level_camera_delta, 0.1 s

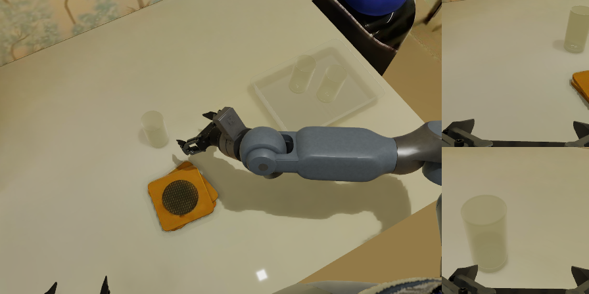R -83 859 441, -58 64 50, 66 0 75, 99. L -296 817 57, -9 59 80, 99 -1 11, 103. Camera 971, 0 91 41, 100 0 0

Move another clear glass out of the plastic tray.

R559496511500507500501
